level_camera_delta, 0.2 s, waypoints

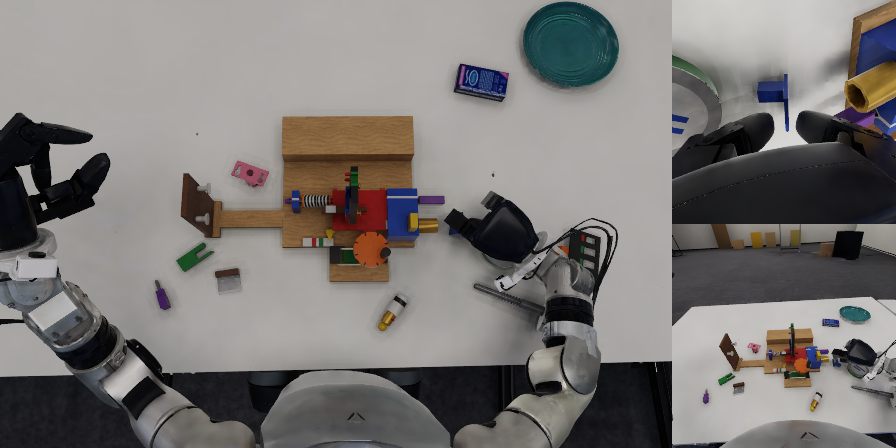R 218 800 187, -31 86 41, -89 -41 20, 16, tips -19 69 118, -19 101 118, -53 46 56. L -235 441 176, 80 15 58, -17 -87 46, 20, tips 7 70 123, 12 105 121, 51 52 62. Camera 832, 0 98 22, 100 0 0

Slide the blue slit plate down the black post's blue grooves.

R498498502501499501495t500499500i500500500 L500502501498501500506t500502500i500499500
